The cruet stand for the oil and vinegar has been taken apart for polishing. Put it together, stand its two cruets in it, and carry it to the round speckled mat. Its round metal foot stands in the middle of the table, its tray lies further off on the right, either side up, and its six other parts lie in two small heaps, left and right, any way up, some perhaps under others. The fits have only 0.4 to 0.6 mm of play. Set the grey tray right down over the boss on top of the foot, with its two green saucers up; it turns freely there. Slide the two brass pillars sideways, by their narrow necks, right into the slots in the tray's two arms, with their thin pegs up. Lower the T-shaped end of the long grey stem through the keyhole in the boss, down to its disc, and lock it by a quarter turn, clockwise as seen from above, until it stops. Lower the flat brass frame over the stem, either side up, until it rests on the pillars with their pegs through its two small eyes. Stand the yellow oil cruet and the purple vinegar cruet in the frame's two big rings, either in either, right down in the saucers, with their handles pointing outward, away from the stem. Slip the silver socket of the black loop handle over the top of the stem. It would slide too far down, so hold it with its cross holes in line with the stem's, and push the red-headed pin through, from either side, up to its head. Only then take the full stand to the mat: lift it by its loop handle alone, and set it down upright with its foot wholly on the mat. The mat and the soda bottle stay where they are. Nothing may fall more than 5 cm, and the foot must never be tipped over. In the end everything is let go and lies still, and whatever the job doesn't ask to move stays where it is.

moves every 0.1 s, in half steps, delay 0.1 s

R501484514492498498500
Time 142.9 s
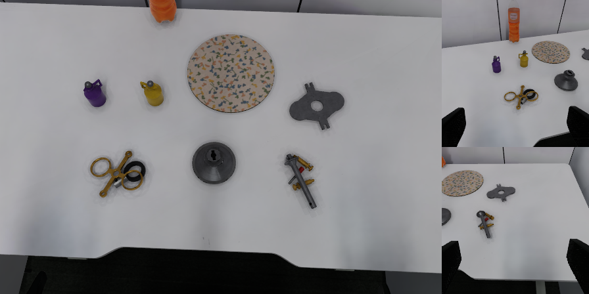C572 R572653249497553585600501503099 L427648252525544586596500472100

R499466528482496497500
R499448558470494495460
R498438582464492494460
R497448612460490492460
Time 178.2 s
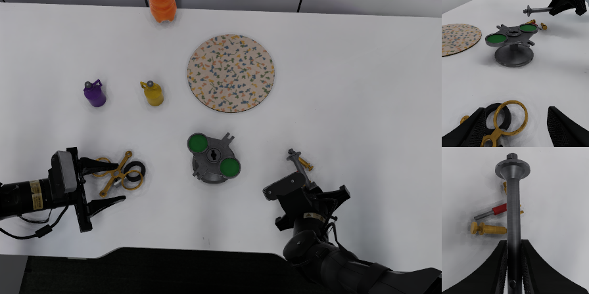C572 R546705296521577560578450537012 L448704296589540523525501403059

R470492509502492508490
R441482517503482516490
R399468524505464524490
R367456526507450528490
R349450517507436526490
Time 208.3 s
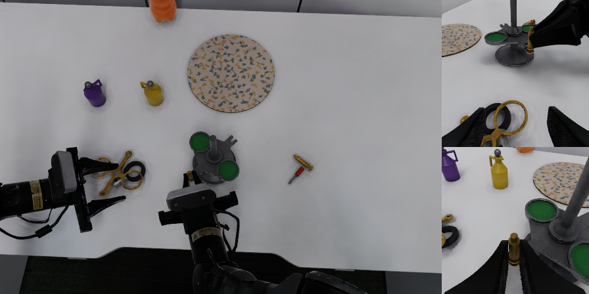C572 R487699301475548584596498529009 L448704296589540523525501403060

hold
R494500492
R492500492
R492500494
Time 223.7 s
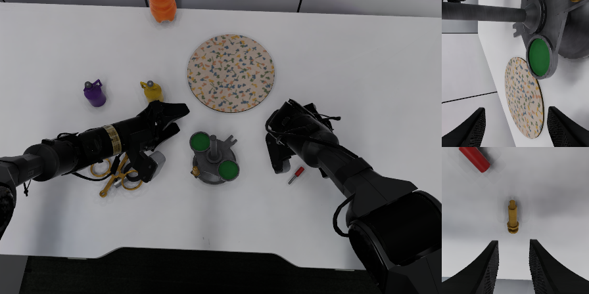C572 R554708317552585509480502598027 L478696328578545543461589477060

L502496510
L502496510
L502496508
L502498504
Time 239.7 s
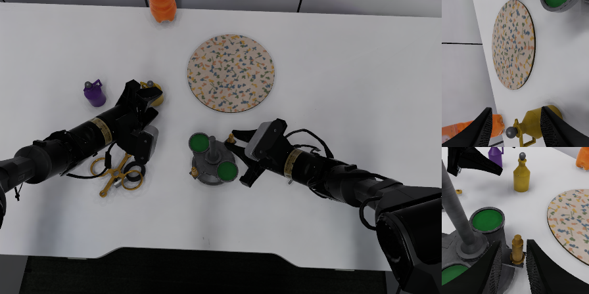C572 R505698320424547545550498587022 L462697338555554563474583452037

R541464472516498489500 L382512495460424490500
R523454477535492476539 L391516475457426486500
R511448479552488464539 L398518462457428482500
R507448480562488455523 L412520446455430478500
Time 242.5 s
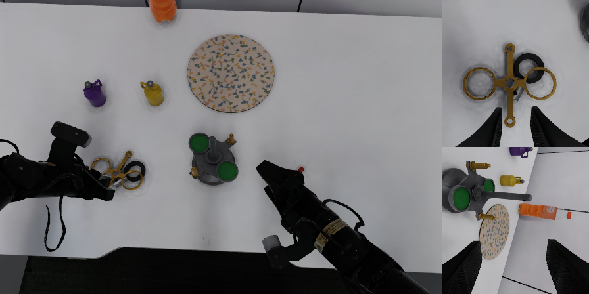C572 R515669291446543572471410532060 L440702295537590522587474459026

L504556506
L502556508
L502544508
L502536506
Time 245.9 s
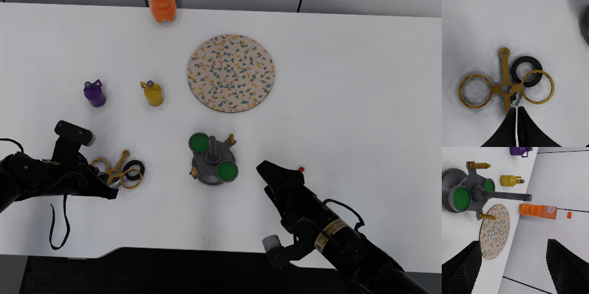C572 R515669291446543572471410532060 L441702296537590523588474459004

L500500500500500500516
hold
hold
hold
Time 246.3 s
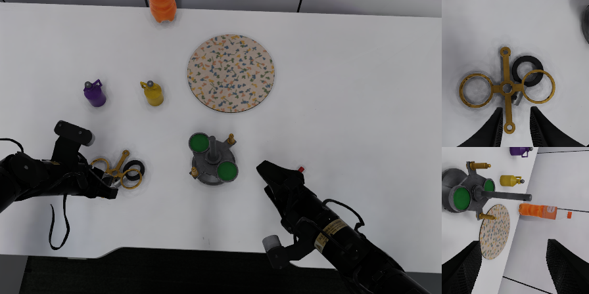C572 R515669291446543572471410532060 L440703296537590523588475459025

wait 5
L494496496500494500500
L488494491498486500500
L488496491498488500500
L490502490498492500500
L492504492
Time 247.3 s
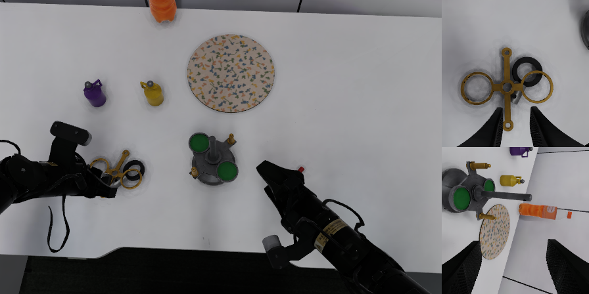C572 R515669291446543572471410532060 L440701296537590525589474463025

L494506492
L496504492
L496504492
L496504496
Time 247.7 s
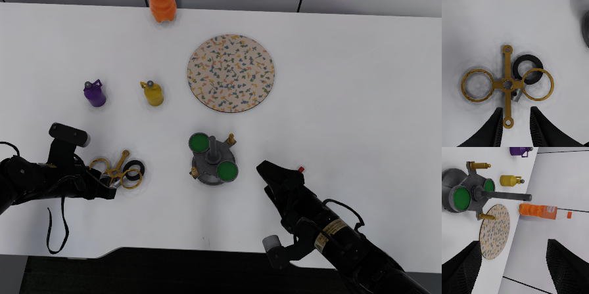C572 R515669291446543572471410532060 L440701295536590524589474464025

L496502498
hold
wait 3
L502526504
L502548506
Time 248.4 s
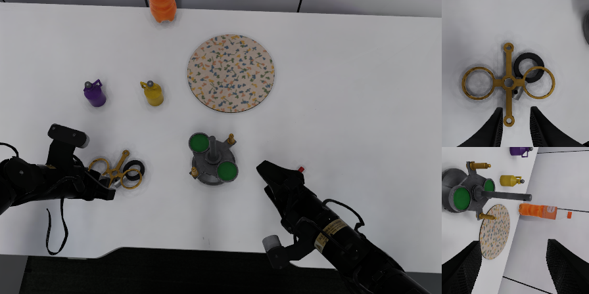C572 R515669291446543572471410532060 L439702295536590524590474464025

L504560508
L504558508500498502500
L504544508
L506534504
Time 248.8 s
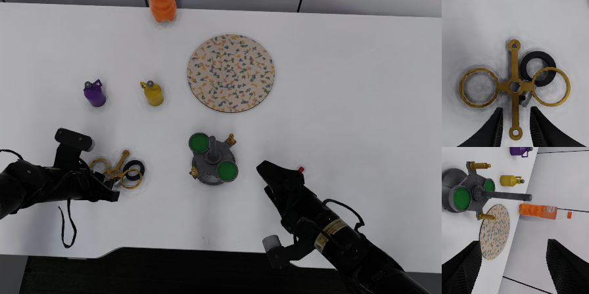C572 R515669291446543572471410532060 L439709296536590525590475464025

L506522502
L506514500
L504510498
L504508498
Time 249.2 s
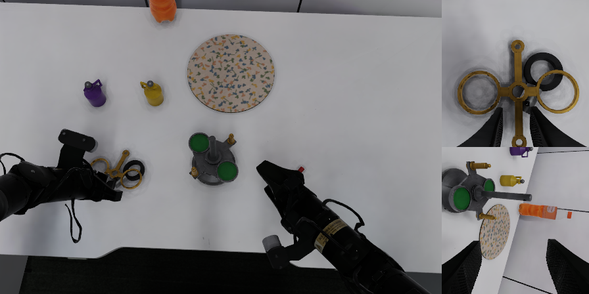C572 R515669291446543572471410532060 L440712297535590526590475464025

L504508496496500500475
L504508496496498500475
L504506498498498500489
L502504500
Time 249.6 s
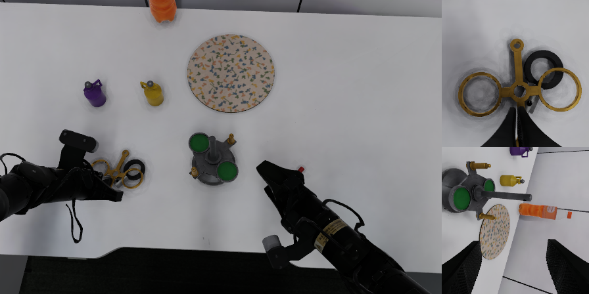C572 R515669291446543572471410532060 L440712296535590525590475464000

L502504498
hold
L502490500
L500478500
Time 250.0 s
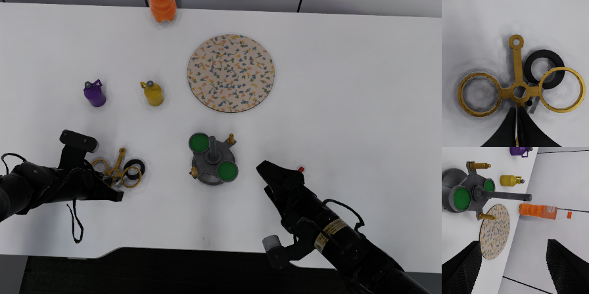C572 R515669291446543572471410532060 L440713296534590525590475465000

L500464500
L502450502
L502444506
L500446506
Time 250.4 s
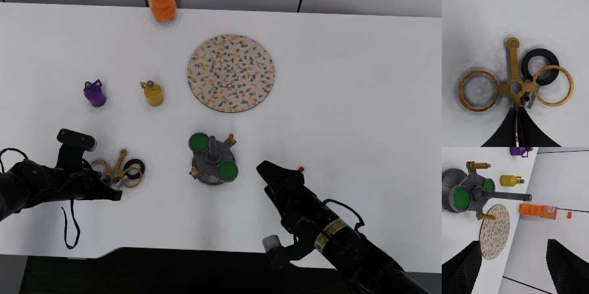C572 R515669291446543572471410532060 L440709296534591524591475466000

L500460504
L500474504
L500482504
L500484506
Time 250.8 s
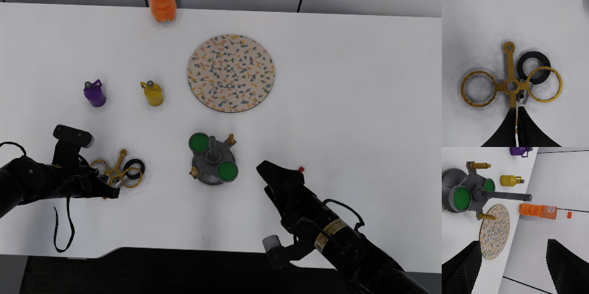C572 R515669291446543572471410532060 L440705296534591524591475466000

L500484506
L500484506
L500488506
L500492504
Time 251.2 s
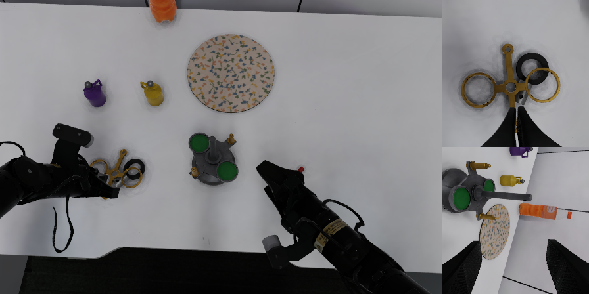C572 R515669291446543572471410532060 L440704296534591525590475465000

L498496502
hold
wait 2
L498500502500500500526
L500500500500500500526
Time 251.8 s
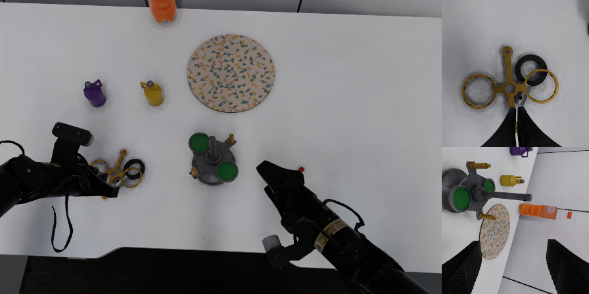C572 R515669291446543572471410532060 L440703296535590525590475465004

L500500500500500500517
hold
hold
hold
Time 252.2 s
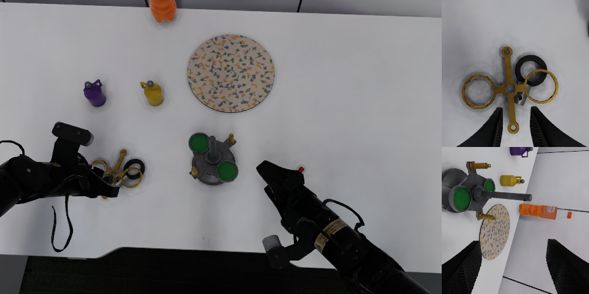C572 R515669291446543572471410532060 L440703296535590525590475465025

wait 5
L498496492500490498500
L495490484500482498500
L495494484498484498500
L498498490498490500500
L500502496
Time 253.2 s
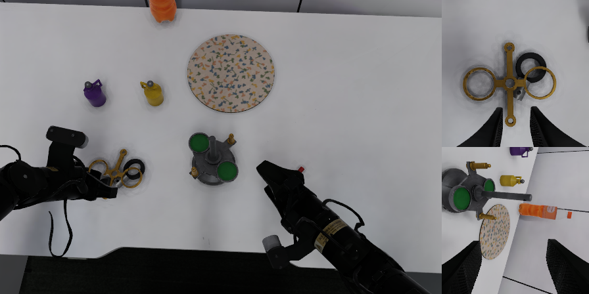C572 R515669291446543572471410532060 L440702295534590527592474471025

L500502496
hold
hold
hold
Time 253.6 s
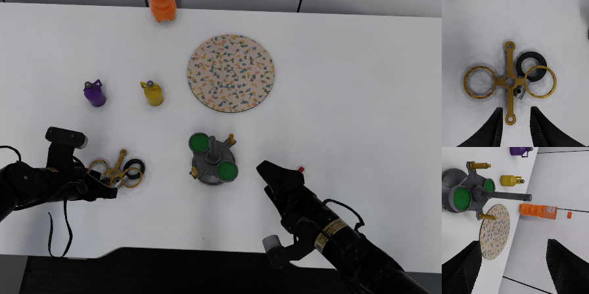C572 R515669291446543572471410532060 L440702294534590527592474472025

hold
hold
hold
L502526504
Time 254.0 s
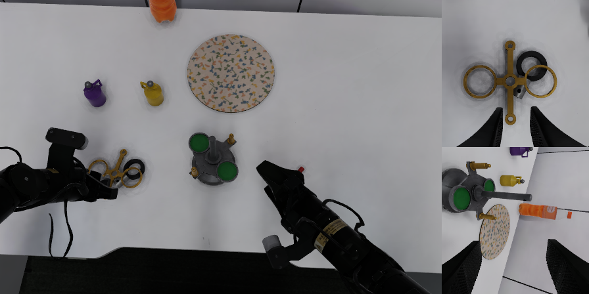C572 R515669291446543572471410532060 L440702294533590527593474472025

L506550508
L506560508
L506558506
L506546504
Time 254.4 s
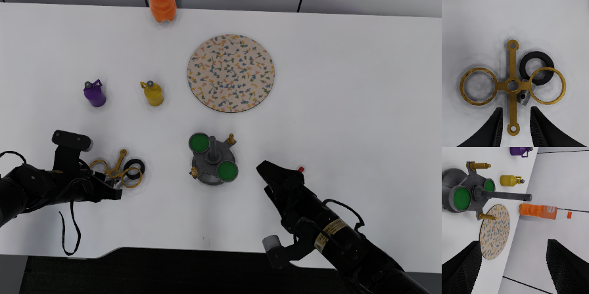C572 R515669291446543572471410532060 L440708295533590528593475472025

L506538502
L504524500
L502516498
L502510498
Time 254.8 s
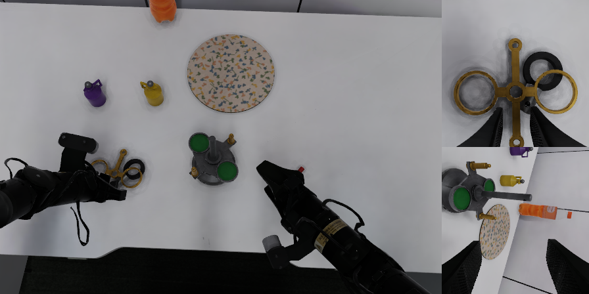C572 R515669291446543572471410532060 L441712296533590528592475471025

L502510496
L502508496498500498475
L502508496498500498475
L502506496498500500489
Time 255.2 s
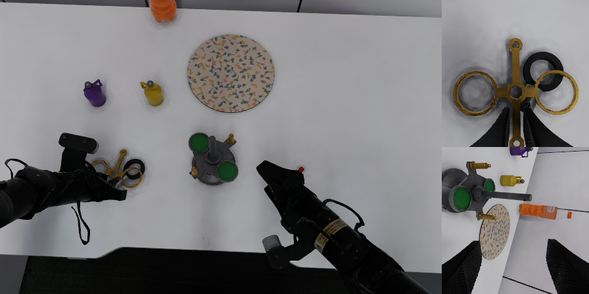C572 R515669291446543572471410532060 L441713296533590528592475471009

L500506496498498500494
L500506496498498500494
L500506496498500500494
L500492496
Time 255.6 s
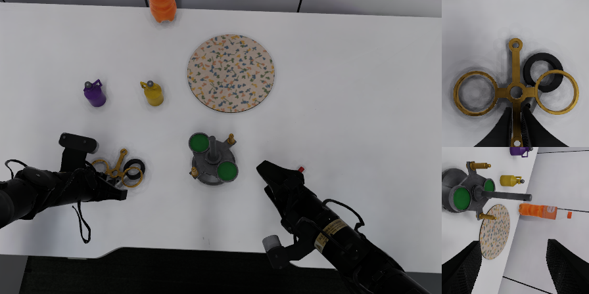C572 R515669291446543572471410532060 L441713296533590529593475472007

L498478496
L498466498
L500454500
L502444508
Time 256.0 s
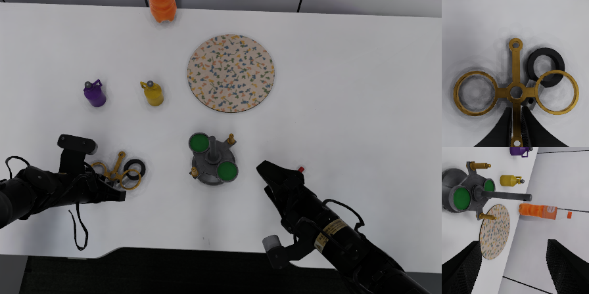C572 R515669291446543572471410532060 L440712294532591526593475473007

L503440514506502498494
L503452514508500498494
L501466514508500500494
L501476514508500500494
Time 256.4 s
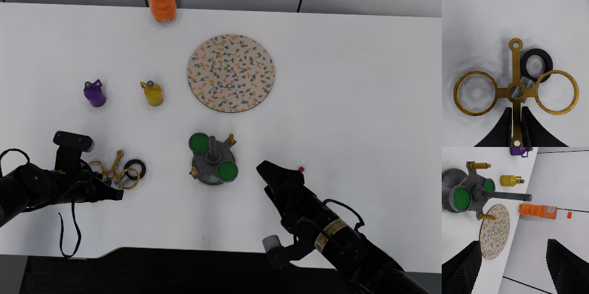C572 R515669291446543572471410532060 L441707294533591525593474473007

L501478514508502500494
L503478514508502500494
L503478514508502500494
L503482512506502500494
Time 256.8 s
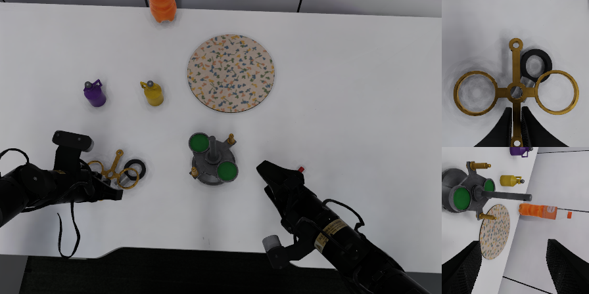C572 R515669291446543572471410532060 L441706294532591526593475473007

L502488508
L502494504
hold
hold
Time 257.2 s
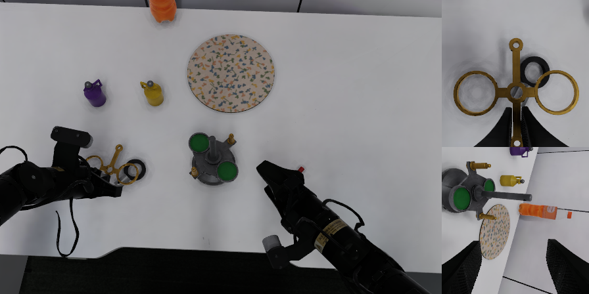C572 R515669291446543572471410532060 L441704296533590528593475472007

hold
hold
hold
L515480513504504496494
L529460527508508494494
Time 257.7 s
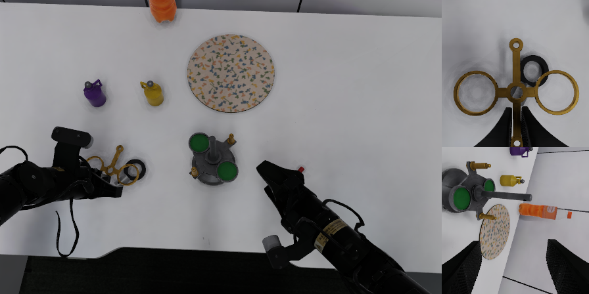C572 R515669291446543572471410532060 L441704296533590528592475471007

L554430538512518491494
L570414543512524489494
L582402536512530491494
L587398530512532495494
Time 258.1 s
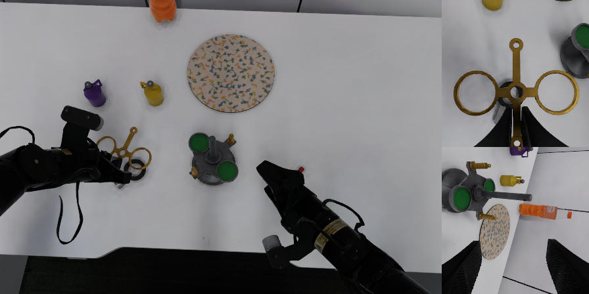C572 R515669291446543572471410532060 L450692303541586530588473460007

L589396518512532499494
L591396510510532504494
L594400500510532510494
L598404494513530515494
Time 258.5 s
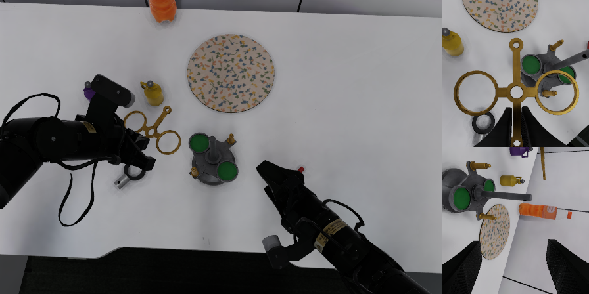C572 R515669291446543572471410532060 L465674307547584527577476441007

L606438487513526523494
L610470487513522529494
L588520488507514528494
L564552493505506524494
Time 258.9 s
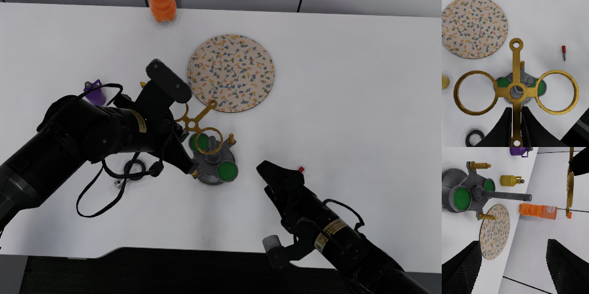C572 R515669291446543572471410532060 L484662305541587528568491428007

L532564499501502516494
L516560503500500508494
L506538508
L504524508
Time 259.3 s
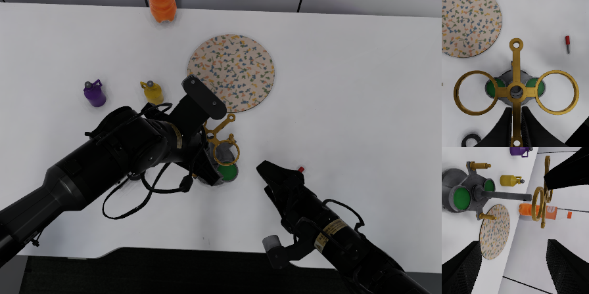C572 R515669291446543572471410532060 L489670303533590527567497426007

L504514506
L504512506
L504512506
L504512506
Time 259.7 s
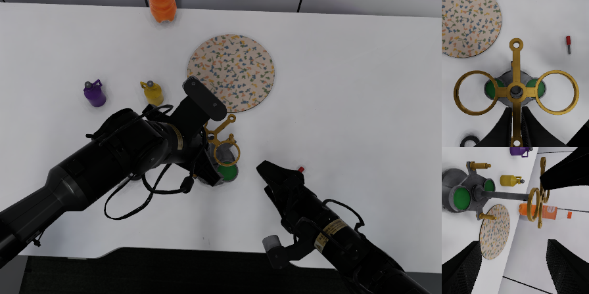C572 R515669291446543572471410532060 L489671304534590527567497426007

L502510504
L500506502
hold
hold
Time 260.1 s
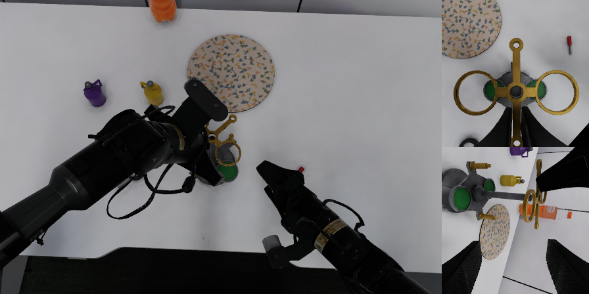C572 R515669291446543572471410532060 L490672304534590528567497426007

hold
L500506502
L498512502
L498514502
L498514502
L498512502
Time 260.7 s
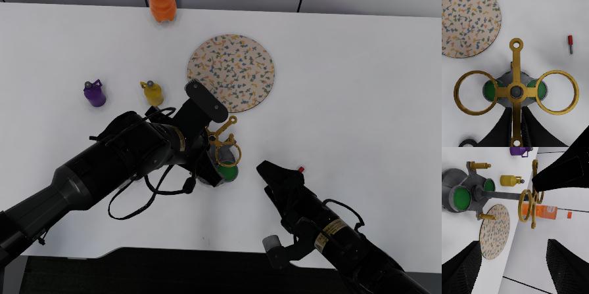C572 R515669291446543572471410532060 L490674304534590527567497426007

L498512502
L498508502
L498504502
hold
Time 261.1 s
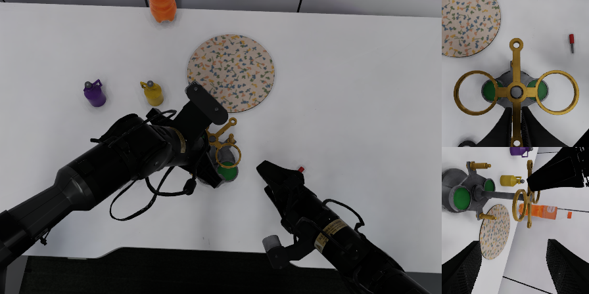C572 R515669291446543572471410532060 L490676304534590528567497426007

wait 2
L498522502
L500544502
L500560502
L502566502498498502494
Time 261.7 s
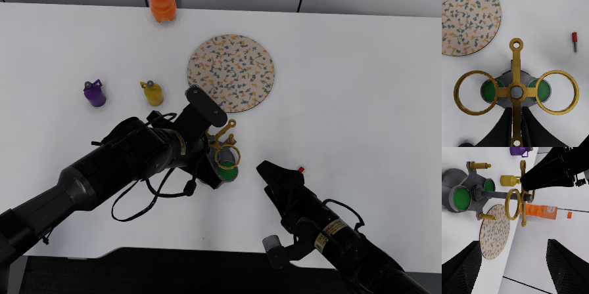C572 R515669291446543572471410532060 L490680304534590528567497426007

L502562502
L502558502
L502536502
L502516502
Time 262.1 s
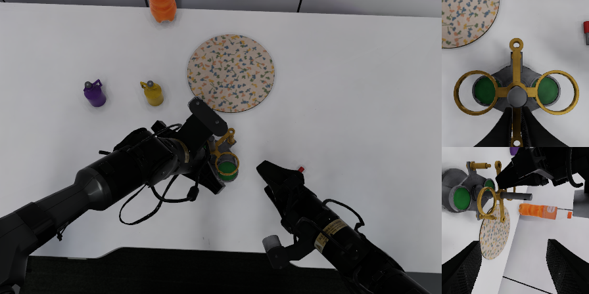C572 R515669291446543572471410532060 L490691304533591527568497427007

hold
hold
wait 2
L500504498
L502508498
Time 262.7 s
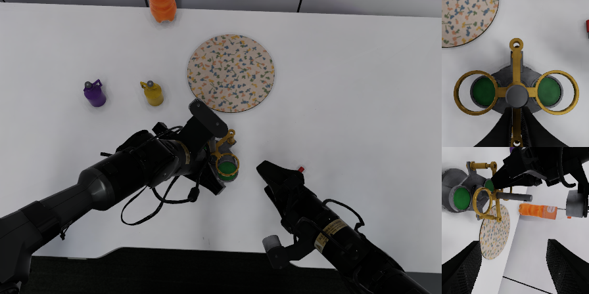C572 R515669291446543572471410532060 L490692304533590527568497427007

L502512498
L502514498
L502510498
L502506498
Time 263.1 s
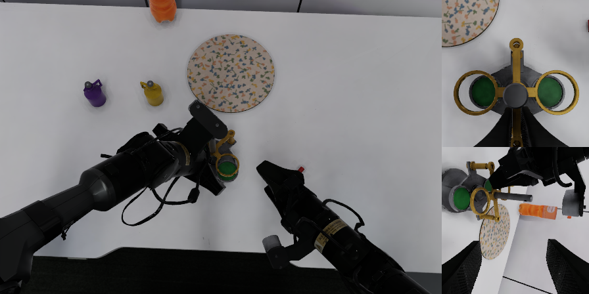C572 R515669291446543572471410532060 L490694304533590528568497427007

L502504498
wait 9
L500502500
L498506502
L498504502
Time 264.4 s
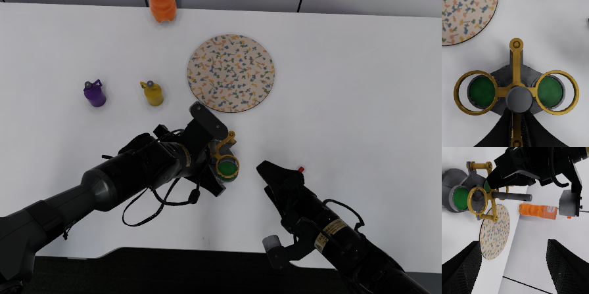C572 R515669291446543572471410532060 L490694304533590527568497427007

hold
hold
hold
R517520513488512497500 L498500502500500500514
R533538527478524495500 L498500500500500500514
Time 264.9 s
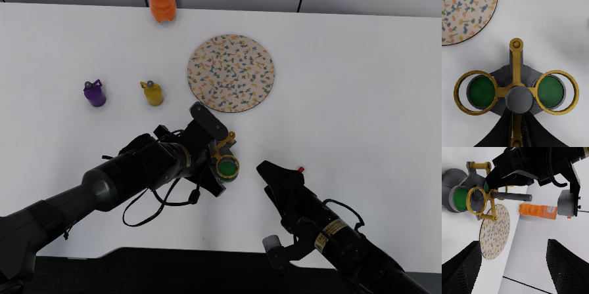C572 R515670291446544572471410533060 L490695304533590527568497427009

R554566536460538492500 L498500502500500500510
R568580541450548492500
R569590529440550497500 L490480492
R567594515436550499500 L481456483
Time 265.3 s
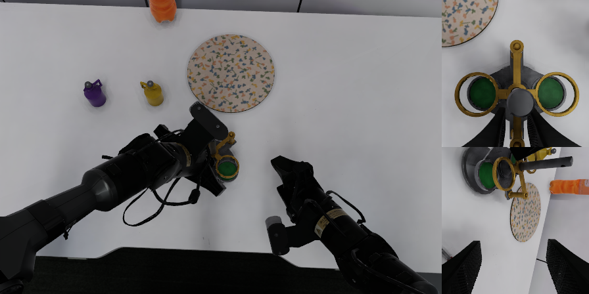C572 R524682297463563569476422558060 L490695305533590528568498427020

R552590496432548505500 L466452490504496500500
R539584484430548511500 L450458498508492500500
R521574473429546519500 L423486529520484495512
R504566466429542525500 L400506558530476489512
